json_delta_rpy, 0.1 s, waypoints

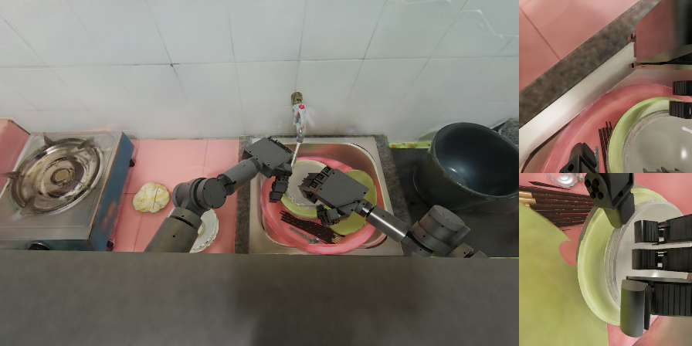R 354 -155 -15, 1 20 -98, -94 -33 -8, 11, tips -60 -80 125, -60 -95 119, -36 -110 118, -6 -90 64. L 404 -25 30, -40 5 -92, 91 -13 -40, 124, tips -62 50 146, -93 189 127, -72 216 121, -11 105 33. Base. Head 0 60. Camera 61 -2 700, 48 3 -87, 2 -100 -2

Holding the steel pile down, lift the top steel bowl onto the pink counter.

{"right": {"position": {"x": 0.0, "y": 0.0, "z": -4.0}, "rotation": {"roll": -0.5, "pitch": 0.6, "yaw": 0.0}, "grip": 0.05, "thumb": {"thumb_x": -0.4, "thumb_y": -2.7, "thumb_z": -3.1}, "index": {"index_x": 1.1, "index_y": 2.9, "index_z": -3.3}, "middle": {"middle_x": 1.6, "middle_y": 4.8, "middle_z": -5.2}, "ring": {"ring_x": 0.0, "ring_y": 0.0, "ring_z": -0.1}}, "left": {"position": {"x": 0.3, "y": 0.9, "z": 0.1}, "rotation": {"roll": 0.4, "pitch": 0.6, "yaw": -0.1}, "thumb": {"thumb_x": 0.9, "thumb_y": 0.0, "thumb_z": -0.2}, "index": {"index_x": 0.4, "index_y": -0.6, "index_z": 0.2}, "middle": {"middle_x": 0.2, "middle_y": -0.4, "middle_z": 0.2}, "ring": {"ring_x": -0.1, "ring_y": 0.0, "ring_z": -0.3}}, "base": {"forward": 0.0, "left": 0.0, "turn_left": 0.1}, "head": {"pan": 0.0, "tilt": -0.7}}
